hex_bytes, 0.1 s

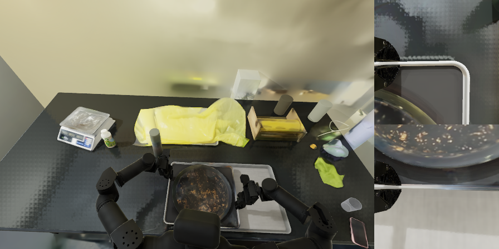R 356 1175 316, -11 99 -9, 99 10 -6, 5. L -100 1169 510, 11 99 8, 99 -11 -6, 5. Camera 1235, 2 76 65, 100 -2 0

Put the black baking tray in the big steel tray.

80584D7FA800800800FFF80384980E800800800FFF
